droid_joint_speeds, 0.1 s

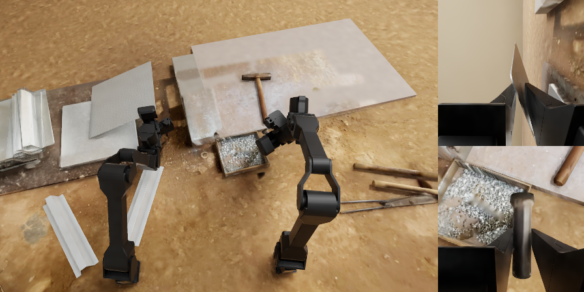R joints -9 100 75 -42 -19 -36, 408 -258 107, 42 26 -87, 52 -86 -1, 15. L joints -10 133 65 70 -19 93, 580 208 107, 99 16 4, 3 5 -100, 6. Camera -119 -40 925, 53 -2 -85, -6 -100 -1

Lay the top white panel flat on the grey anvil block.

[0.00, 0.00, 0.00, 0.00, 0.00, 0.00, 1.00, -0.02, -0.02, 0.00, 0.00, -0.02, 0.35, 1.00]
